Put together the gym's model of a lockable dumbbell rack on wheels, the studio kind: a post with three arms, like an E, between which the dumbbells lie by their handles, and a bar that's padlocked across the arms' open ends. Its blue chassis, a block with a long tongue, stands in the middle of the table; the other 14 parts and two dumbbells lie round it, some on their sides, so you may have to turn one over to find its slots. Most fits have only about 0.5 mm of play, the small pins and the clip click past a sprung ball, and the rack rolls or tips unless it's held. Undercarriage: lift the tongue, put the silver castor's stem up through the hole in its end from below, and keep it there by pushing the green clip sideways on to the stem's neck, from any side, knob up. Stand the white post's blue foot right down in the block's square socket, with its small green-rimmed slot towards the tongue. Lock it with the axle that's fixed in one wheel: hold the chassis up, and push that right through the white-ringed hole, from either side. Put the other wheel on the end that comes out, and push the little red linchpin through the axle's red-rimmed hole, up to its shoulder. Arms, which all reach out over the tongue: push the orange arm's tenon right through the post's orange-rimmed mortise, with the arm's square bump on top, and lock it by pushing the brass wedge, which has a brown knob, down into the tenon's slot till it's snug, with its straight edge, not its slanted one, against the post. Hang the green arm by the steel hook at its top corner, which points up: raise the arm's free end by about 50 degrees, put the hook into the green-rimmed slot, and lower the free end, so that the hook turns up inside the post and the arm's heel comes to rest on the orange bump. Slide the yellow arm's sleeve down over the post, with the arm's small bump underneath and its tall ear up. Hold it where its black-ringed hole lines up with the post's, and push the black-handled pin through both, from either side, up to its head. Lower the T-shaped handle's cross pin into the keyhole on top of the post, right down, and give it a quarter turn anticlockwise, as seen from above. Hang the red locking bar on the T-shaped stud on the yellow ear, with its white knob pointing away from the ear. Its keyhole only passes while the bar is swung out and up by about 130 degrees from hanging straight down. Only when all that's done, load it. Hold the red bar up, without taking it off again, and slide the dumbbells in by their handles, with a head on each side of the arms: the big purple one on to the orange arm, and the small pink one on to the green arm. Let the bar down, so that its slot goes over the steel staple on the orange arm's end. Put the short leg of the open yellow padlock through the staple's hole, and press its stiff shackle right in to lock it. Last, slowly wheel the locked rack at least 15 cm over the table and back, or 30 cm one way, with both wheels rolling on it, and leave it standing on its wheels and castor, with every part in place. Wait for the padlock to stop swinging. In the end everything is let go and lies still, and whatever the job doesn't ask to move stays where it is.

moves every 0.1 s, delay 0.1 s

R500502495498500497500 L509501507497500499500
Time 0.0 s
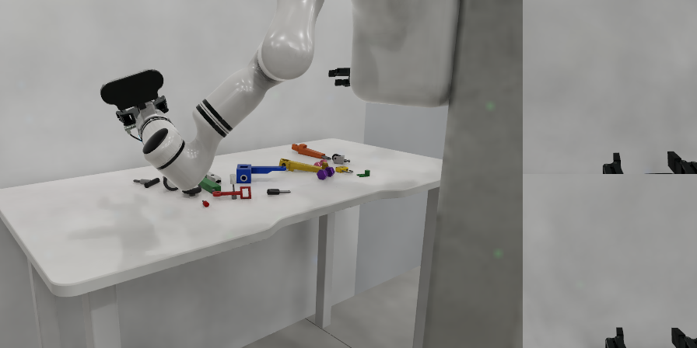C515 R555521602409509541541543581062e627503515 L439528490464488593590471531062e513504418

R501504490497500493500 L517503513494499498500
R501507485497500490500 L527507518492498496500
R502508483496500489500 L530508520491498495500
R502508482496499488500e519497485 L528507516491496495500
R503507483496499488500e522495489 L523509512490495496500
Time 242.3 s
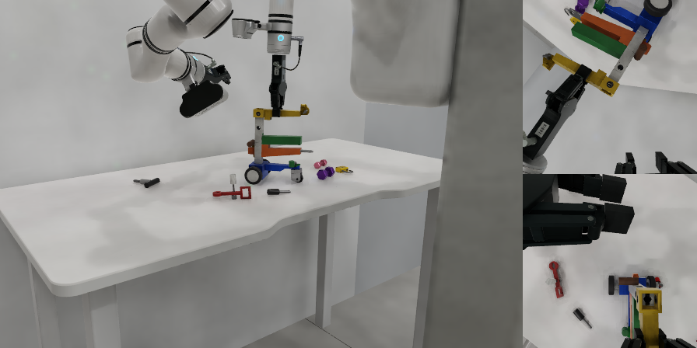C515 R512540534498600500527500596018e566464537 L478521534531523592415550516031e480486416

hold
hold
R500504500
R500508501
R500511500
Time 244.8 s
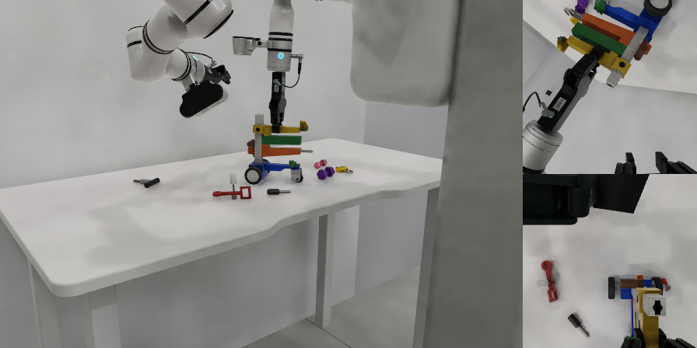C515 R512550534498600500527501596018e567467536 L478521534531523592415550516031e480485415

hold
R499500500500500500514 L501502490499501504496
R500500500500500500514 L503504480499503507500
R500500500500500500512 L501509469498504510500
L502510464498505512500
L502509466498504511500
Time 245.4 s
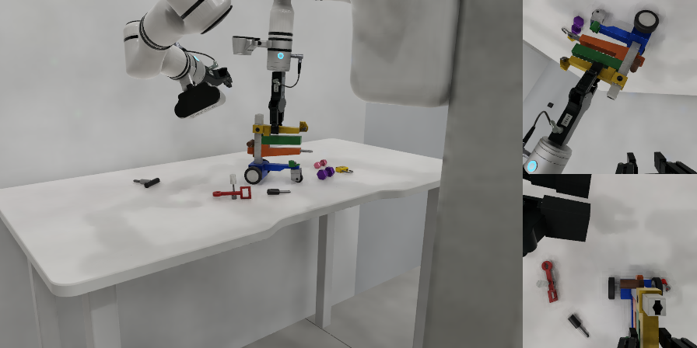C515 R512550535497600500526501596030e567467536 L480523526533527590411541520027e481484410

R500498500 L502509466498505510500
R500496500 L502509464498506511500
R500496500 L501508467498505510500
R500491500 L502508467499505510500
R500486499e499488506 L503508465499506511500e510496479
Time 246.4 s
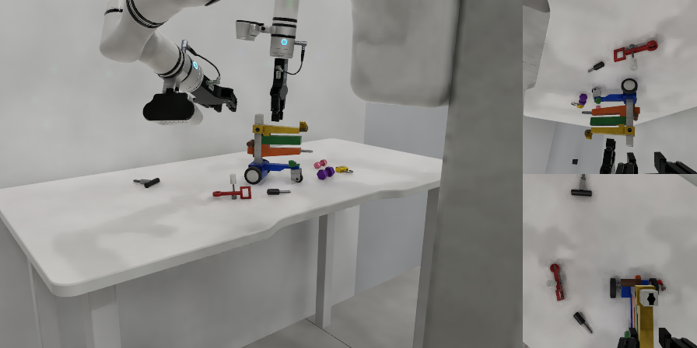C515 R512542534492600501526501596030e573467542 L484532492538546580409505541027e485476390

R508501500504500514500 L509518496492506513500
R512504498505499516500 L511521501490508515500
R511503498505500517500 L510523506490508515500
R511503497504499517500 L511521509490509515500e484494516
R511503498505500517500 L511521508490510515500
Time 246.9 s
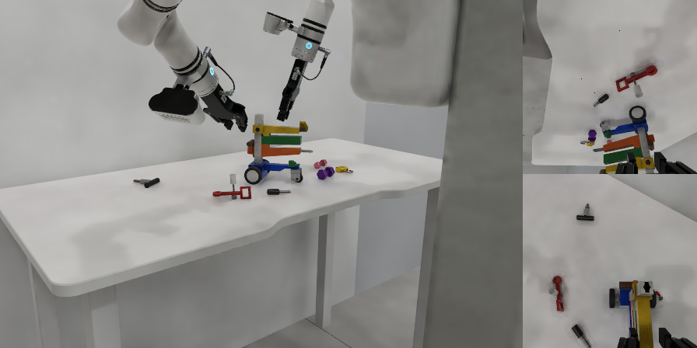C515 R515542533467594509526500596030e589476548 L490542492535566567414494551027e481472391

R510503498504500514500 L511521509491511514500
R508503497502499510500 L511521509490511513500
R504502500501500505500 L511520511490512513500
R503502500 L512519512491513513500
L513519511490513512500
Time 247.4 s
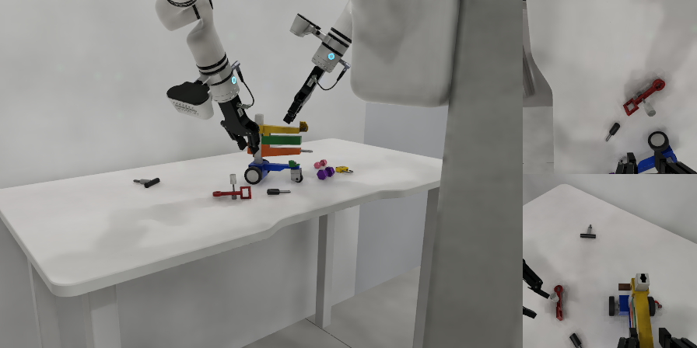C515 R518543533450586514526500597030e605484547 L497555496527586544428488569027e472471410

L514519511489513511500
L513520512489513510500
L513518511490512509500
L510511508494508505500
L509509506495507504500
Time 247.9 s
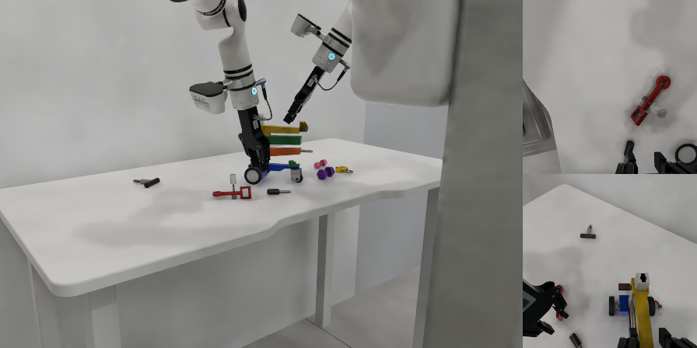C515 R518543533450586514526500597030e605484547 L502565500520595523445491583027e471473432

L507511504494506504500
L509509506495506503500
L506507504496505503500
L505506503497504503500
L504505503497504502500
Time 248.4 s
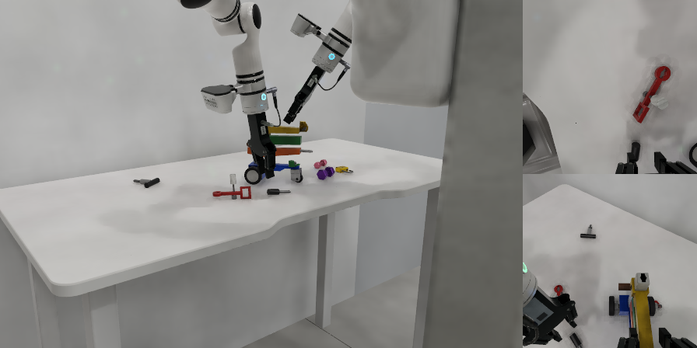C515 R518543532450586513526500597030e605484547 L505569501516598513452496588027e474474443

L504505503496503502500
L505506503496503502500
L506505503497503501500
L504502501
hold
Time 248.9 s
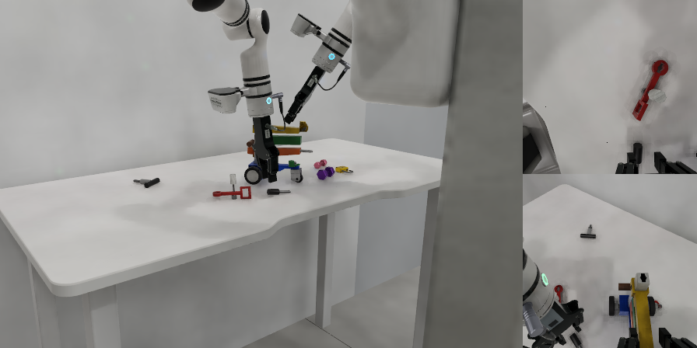C515 R518543532450586513526500597030e606484547 L507572502513599507457499590027e478474450

hold
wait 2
R498500500500500503500 L504500502500503501500
R497501501501500505500 L507499503499505502500
R499502501501501504500 L508499504499506502500
R500501500501500503500 L505500503499504502500
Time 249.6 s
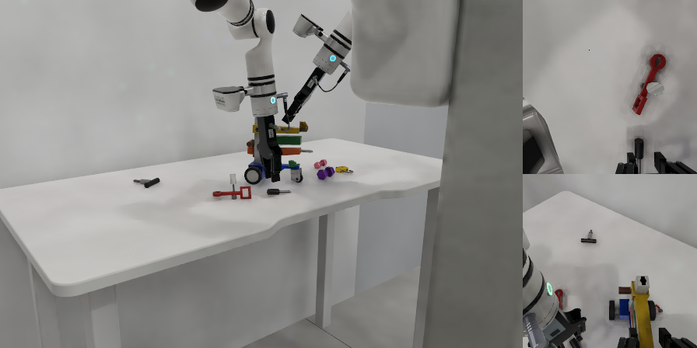C515 R518543533446583514526500596030e609486546 L509572503512599505461500592027e479474453

R497501500502500508500
R494503501503500513500
R498505501502500510500
R500504500501500507500
R498502502501501507500
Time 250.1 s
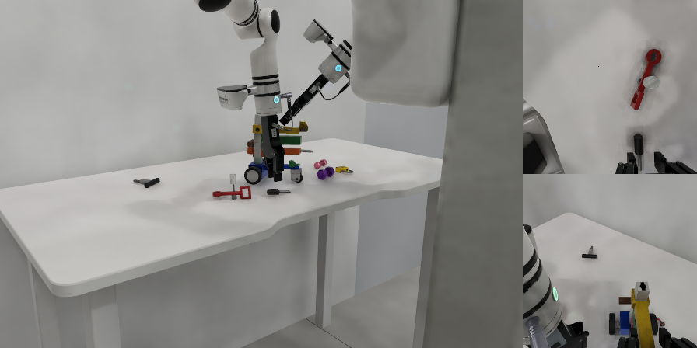C515 R516544533434573517526501597030e619490542 L510572503511599504464500593027e480474455

R499502501501501504500
R501502500e505505493
hold
hold
hold
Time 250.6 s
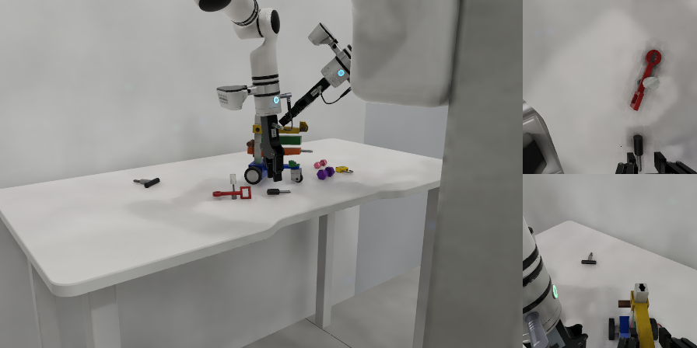C515 R515544534431570519527501596030e623492538 L509572503510599504464500593027e480474455

hold
R499492500 L500500500500496500500
R500485500 L500500500500492499500
R505481498501499505500 L500500499499488499500
R512482498502500508500e535517461 L499500499498483499500
R521492496503500510500e555529407 L500500500498482499500
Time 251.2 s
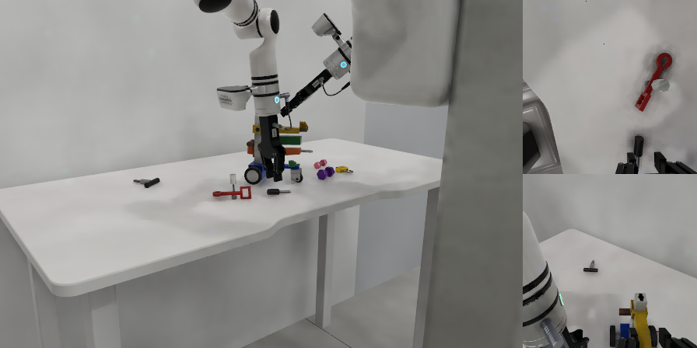C515 R516538533427566519525500597030e626492535 L509572503510599504450501587027e480474454

R524498495500503514500 L501500500498482498500
R525510498498505512500 L500500499499482498500
R520518498500502508500e531488458 L500500499499484499500
R513517498500501504500 L500500499499490499500
R507514500 L500500500499491499500
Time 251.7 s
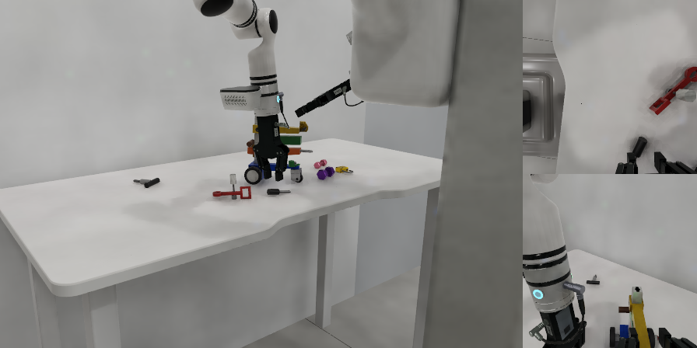C515 R525539531416550522526501597030e648496504 L509572503511599505426505567027e480476453

R502513499 L500500499499490499500
R501512499 L500500500499492499500
R501510499501500501500e498502488 L501500500499493499500
R501507500e498502487 L501500500499494500500
R501505501 L501500500499490499500
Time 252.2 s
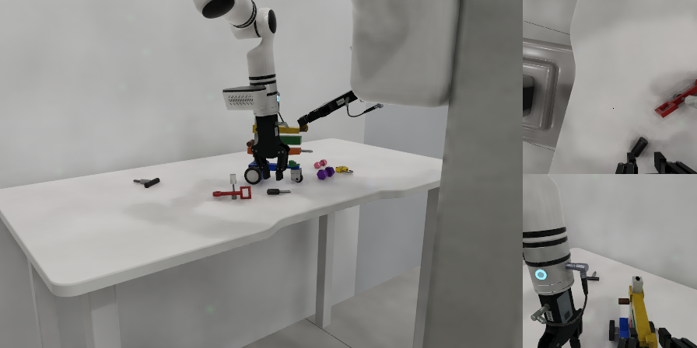C515 R526544531416549522525500597030e649496500 L509572503511599505416507554027e481477452

L501500500499484499500
L500501499498482499500
L501500499498483498500
Re497501490 L500500500498482498500
Re497502489 L500501499498481499500
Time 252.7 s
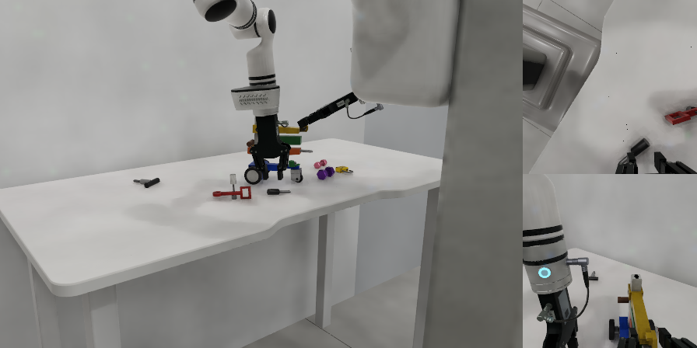C515 R526544531416549522525500597030e648496499 L509572503511599505405509528027e481478451

R501501500497502500500 L500501499498481499500
L501500499498483499500
L500500500498483498500
L501500500499482498500e504508494
L500500499498481499500e504509494
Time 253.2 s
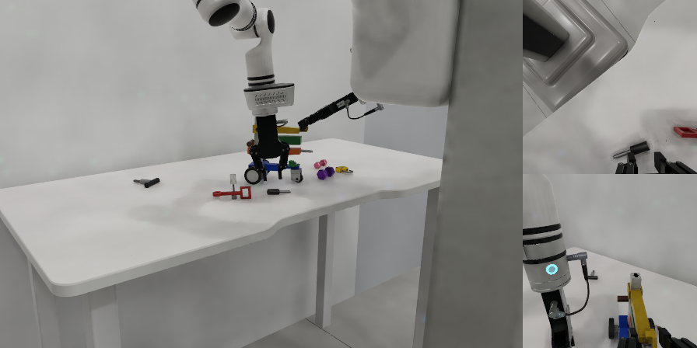C515 R526545531416549522526501596030e648496496 L508572503511599505401512494027e482480450

L501501498498482498500
L501500500498482498500
L500500499498482499500
L501500500498482499500
L500501499498482498500
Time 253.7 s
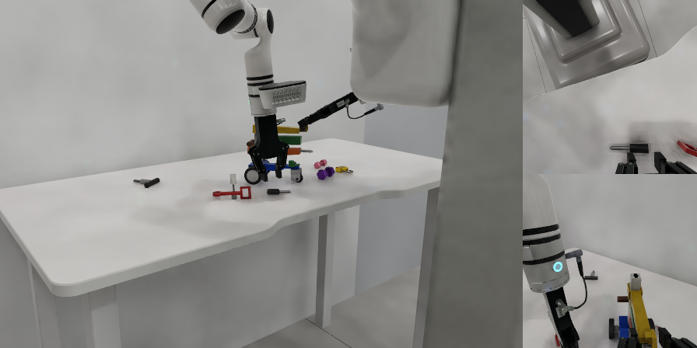C515 R526545531416549522526501596030e647496495 L508572503511599505411513457027e484483448

Re498501494 L500501499498482498500
Re498501494 L500501498498482498500
L501500499498482498500
L500500500498482499500
L500500500498482499500
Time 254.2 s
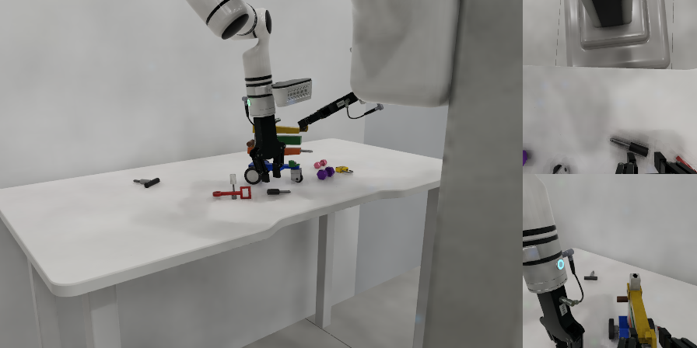C515 R526545531416550522527502596030e647496494 L508572503512599506429513431027e485485447

L501500500498482498500
L501500499498482498500
L500500499498482498500
L500500499498482498500
L500500500498482499500
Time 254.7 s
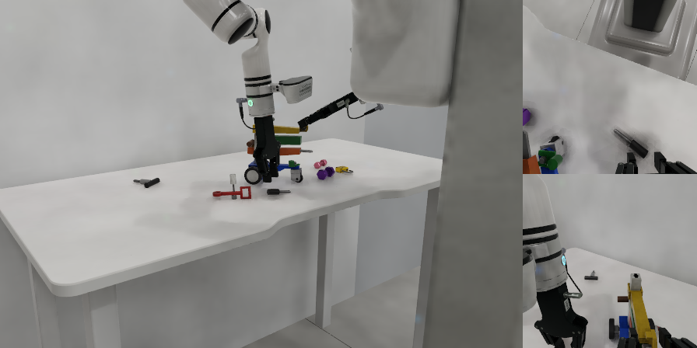C515 R526545531416549522526501596030e647496494 L507572503513599506460511409027e487488446

L501501500498482499500
L501500500498482498500
L500500499498482498500
L500500499498482498500
L501500499498482498500e499500499
